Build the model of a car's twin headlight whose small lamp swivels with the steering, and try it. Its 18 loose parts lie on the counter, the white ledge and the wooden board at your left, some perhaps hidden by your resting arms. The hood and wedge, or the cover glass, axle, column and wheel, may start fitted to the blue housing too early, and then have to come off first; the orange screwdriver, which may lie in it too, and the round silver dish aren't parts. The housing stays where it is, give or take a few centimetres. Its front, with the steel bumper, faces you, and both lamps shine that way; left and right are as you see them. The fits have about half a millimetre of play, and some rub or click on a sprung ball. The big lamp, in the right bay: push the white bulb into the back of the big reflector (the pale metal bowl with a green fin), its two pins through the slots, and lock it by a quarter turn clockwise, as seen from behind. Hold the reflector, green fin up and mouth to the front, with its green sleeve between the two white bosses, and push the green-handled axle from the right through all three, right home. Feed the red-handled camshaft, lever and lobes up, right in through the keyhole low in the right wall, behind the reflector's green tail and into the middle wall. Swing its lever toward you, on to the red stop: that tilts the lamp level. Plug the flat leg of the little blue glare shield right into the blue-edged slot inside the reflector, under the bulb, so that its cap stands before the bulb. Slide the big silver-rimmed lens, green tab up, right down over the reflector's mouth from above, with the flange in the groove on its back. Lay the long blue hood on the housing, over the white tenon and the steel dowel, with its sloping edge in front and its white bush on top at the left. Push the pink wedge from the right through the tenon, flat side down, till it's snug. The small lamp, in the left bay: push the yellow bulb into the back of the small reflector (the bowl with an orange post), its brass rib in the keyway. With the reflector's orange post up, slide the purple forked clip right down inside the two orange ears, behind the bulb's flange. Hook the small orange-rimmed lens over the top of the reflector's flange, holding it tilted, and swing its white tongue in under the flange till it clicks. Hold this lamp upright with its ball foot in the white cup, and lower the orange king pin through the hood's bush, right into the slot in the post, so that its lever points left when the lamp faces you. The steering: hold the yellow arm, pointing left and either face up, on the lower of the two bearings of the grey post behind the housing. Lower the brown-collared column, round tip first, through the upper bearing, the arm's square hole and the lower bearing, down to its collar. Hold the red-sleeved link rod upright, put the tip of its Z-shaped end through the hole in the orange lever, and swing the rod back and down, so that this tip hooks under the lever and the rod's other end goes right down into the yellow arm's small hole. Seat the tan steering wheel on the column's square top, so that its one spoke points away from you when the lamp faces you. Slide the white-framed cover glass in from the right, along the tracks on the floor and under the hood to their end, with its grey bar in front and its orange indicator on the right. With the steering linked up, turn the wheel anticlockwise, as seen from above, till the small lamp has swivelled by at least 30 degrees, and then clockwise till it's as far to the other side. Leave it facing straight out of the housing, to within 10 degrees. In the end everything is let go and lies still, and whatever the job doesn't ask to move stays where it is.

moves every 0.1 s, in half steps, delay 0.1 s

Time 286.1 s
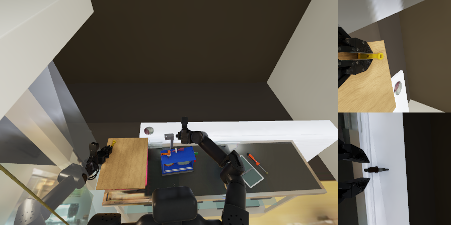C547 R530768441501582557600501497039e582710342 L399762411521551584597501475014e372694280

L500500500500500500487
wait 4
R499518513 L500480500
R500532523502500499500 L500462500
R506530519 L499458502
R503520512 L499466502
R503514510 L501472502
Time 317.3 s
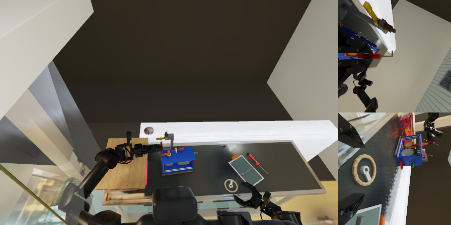C547 R613789352429526566568500573103e631712279 L492733394598503517516445418012e392725307

L499508519468500497490e522506525
L499510519468500497490e524506524
L499508519465498495490
L497510520465498495490
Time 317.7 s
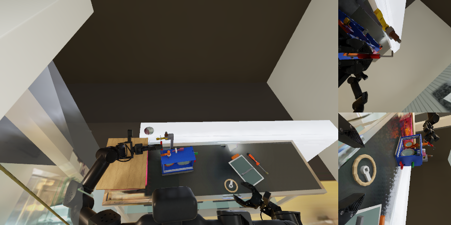C547 R613789352429526566568500573103e631712279 L491735397599504516514425435012e396726312

L499510517467500495490
L501512516467500495490
L500512515465500495490
L501504510480500497490
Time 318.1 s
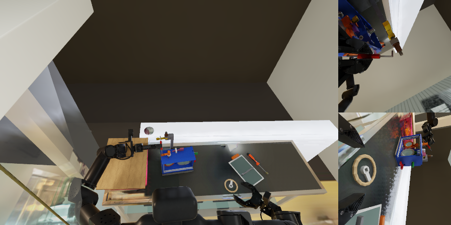C547 R613789352429526566568500573103e631712279 L491739400599505515511411456012e399725317

L501502510485500498490
L502506506480500495490
L500510508478498496490
L500508506479500498490
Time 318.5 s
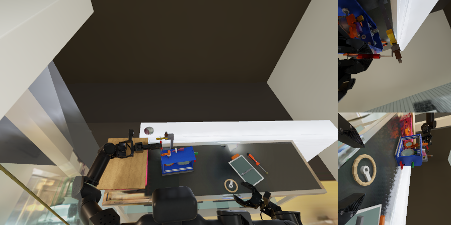C547 R613789352429526566568500573103e631712279 L491740401599504514509405470012e402724321

L500508506479500498490
L502506508479500498490
L501504504487500498490
hold
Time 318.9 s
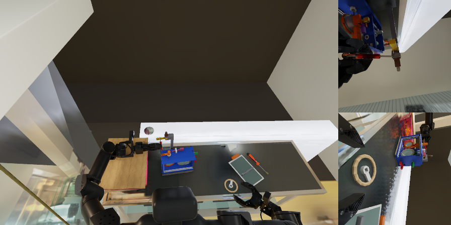C547 R613789352429526566568500573103e631712279 L491743402599505514507401485012e405724324

hold
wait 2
L501502504496500499490
L500506508492500500490
L500504506
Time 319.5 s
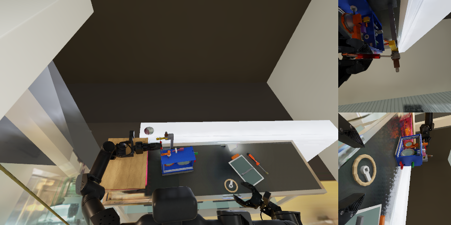C547 R613789352429526566568500573103e631712279 L491743403599505513506401488012e406724325

L501500504496500499490
hold
L501504502496500499490
L500502500494500500490
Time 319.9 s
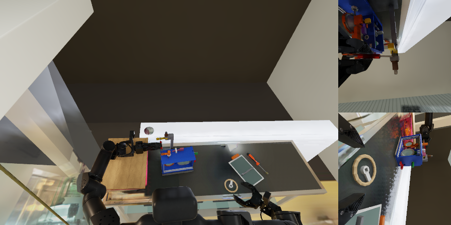C547 R613789352429526566568500573103e631712279 L491743403599505513506401491012e407723326

L500504500494500500490
L500504500496500499490e495488506
L501504502493500498490e498486507
L499508502492500500490
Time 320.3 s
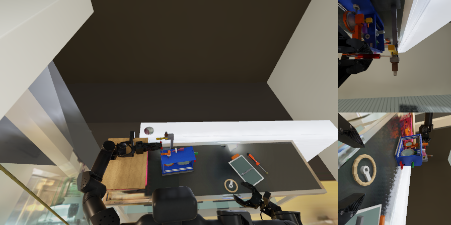C547 R613789352429526566568500573103e631712279 L491744403599504513505400496012e408722327

L501504502492500500490
L500506500492500500490
L500504500494500500490
L500504500496500499490
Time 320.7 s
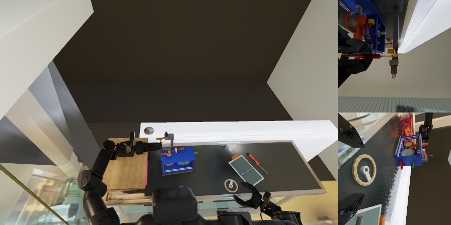C547 R613789352429526566568500573103e631712279 L491745404599505513504400502012e409721328

hold
hold
hold
hold
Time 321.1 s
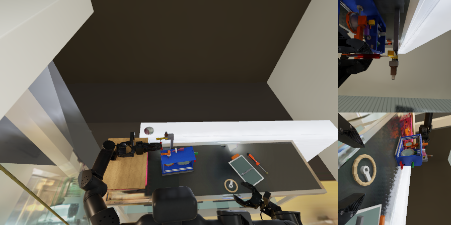C547 R613789352429526566568500573103e631712280 L491745404599505513504400503012e409721328

R484502515 L500500500500500500514
R467506530500498500500 L500500500500500500512
R468504532 L480500497500500500510
R473504529 L461500495
R477504521 L447500497
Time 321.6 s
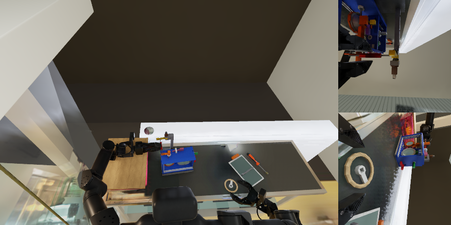C547 R608790357429527565567500574103e631712281 L489745403599504512504400503022e409720328

R482502518 L447498497
R489500512 L452494499
R493498506 L459490502e482470503
R497498503 L466490504e484470503
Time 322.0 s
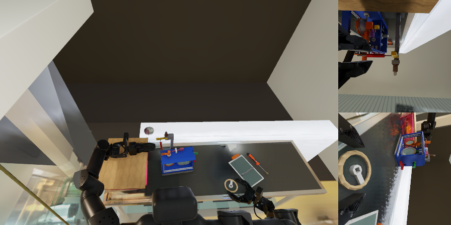C547 R606791359429526565567500574103e630713282 L479744402599503512503400503022e406717328

R497500503 L478500502
R497500503501500502460 L484496501
R498498501500500500460 L483496499
R500500500500500500460 L482496501
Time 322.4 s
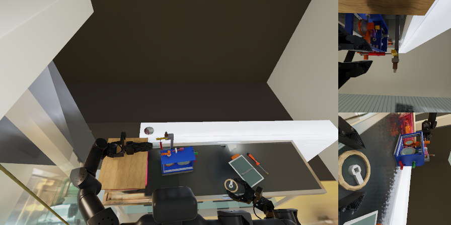C547 R605791360429526565567500574093e630713282 L475743402599504513504400503022e404714328

R502498501500500500460 L484496501
R499500498500500500460 L485496500e492480500
R500500500500500500460 L485498500e490478501
L485502500
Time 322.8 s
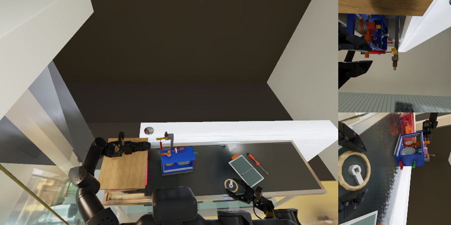C547 R605791360429526565567500574088e630713282 L472742402599503513503400503022e403711328

L488498501
L494498502
hold
hold
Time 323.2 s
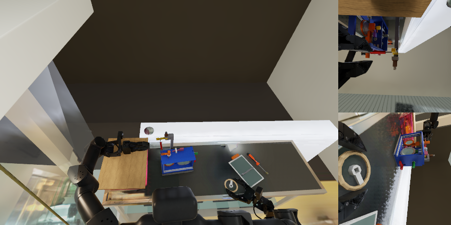C547 R605791360429526565567500574088e630713282 L471741402599504513504400503022e402710329

L498504501
hold
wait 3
R500478500
R500456500
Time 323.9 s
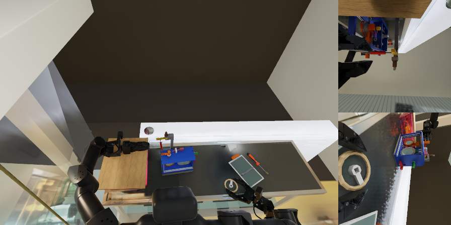C547 R605790360428526565567501574088e631712282 L470741402599505513504400503022e402709329

R504442501
R501442502
R479446514500498500490
R456448527502496499490
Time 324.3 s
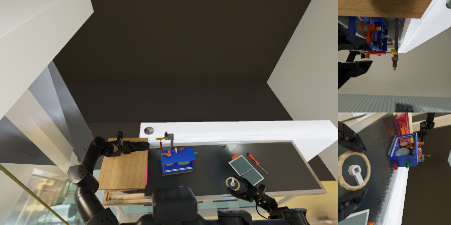C547 R604780360428527564567501574088e634702280 L470742402599505513504400503022e402709329

R431434543502492501490
R417422553502490501490
R411414559504490501490
R410414557504490501490
